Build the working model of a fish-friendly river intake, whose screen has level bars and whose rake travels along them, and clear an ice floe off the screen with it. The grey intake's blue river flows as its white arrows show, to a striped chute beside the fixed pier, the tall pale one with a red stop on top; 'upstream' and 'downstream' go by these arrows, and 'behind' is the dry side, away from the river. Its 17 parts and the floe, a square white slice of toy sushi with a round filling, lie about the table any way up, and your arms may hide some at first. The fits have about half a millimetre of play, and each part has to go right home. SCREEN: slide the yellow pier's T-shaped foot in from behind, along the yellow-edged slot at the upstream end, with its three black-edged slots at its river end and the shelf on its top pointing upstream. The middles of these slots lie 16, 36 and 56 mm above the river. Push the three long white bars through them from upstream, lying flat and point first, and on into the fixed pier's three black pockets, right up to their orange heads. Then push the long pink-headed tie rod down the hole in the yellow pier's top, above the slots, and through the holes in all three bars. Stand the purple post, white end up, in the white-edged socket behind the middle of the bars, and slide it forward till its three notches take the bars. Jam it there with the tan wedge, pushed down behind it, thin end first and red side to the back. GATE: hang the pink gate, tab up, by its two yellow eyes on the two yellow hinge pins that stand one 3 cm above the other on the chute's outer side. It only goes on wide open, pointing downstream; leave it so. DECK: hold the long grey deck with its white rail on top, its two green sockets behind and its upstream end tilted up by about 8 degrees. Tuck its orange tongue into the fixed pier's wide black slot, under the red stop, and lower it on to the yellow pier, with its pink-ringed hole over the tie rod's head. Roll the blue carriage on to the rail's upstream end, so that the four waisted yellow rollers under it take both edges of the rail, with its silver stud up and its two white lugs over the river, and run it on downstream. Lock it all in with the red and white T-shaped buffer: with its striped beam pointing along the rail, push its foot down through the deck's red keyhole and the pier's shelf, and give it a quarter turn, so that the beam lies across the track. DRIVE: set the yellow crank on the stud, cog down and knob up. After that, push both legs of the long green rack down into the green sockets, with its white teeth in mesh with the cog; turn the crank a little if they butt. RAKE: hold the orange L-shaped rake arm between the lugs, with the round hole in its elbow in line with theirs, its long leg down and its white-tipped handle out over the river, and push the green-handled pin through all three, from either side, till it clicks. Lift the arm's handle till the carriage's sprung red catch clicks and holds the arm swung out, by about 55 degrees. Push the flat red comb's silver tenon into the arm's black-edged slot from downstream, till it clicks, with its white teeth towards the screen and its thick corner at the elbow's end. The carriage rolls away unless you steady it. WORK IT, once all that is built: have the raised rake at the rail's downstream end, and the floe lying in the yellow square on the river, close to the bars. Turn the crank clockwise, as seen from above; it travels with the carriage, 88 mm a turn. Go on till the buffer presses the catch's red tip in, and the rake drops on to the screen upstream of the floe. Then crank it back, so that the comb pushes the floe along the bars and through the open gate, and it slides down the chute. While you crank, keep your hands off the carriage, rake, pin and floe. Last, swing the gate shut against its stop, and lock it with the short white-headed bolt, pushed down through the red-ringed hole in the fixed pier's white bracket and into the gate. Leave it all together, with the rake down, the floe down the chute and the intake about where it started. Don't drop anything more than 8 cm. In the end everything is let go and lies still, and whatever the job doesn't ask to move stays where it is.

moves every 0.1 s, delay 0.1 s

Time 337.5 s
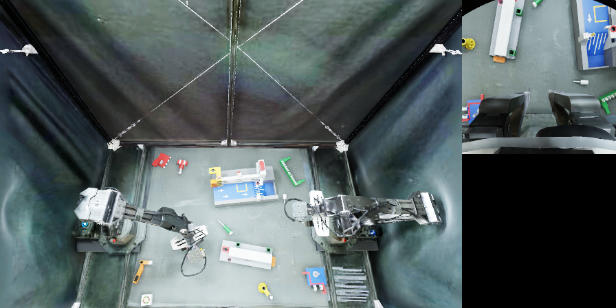C563 R576744309471596503500503400023 L469801291509597476592502540039

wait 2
L500500500500500500462
L501500500500500499462
L500500500500500500475
L500500500500500500483
L500500500500500500483
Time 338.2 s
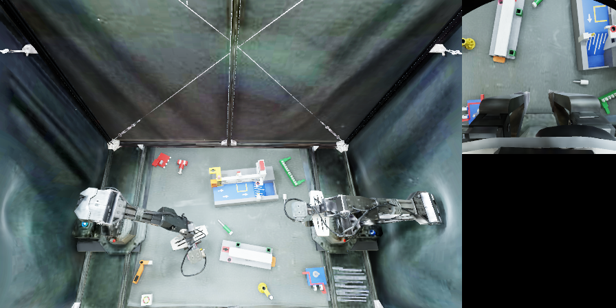C563 R576744309471596503500503400023 L469801291509597476592501540018

L500500500500500500483
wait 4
R492496499496505499500 L500490500
R485493499492511498500 L500479500
R471488501485520497500 L507476502499492500490
R462484504481527496500 L514478504498483499490
R454482510478531496500 L520481507497475498490
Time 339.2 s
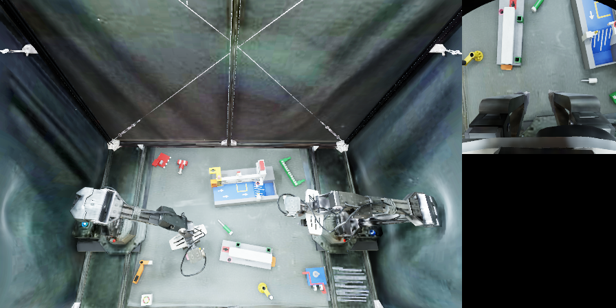C563 R569742308474596496484491402023 L468798291507597476589505545018

R451482513477531496500 L522481509497471498490
R449483520476531497500 L525479512495467498490
R449484525476530498500 L526478512494464498490
R449485534476530498500 L527476513493463497490
R450486540476530499500 L527476513493463497490
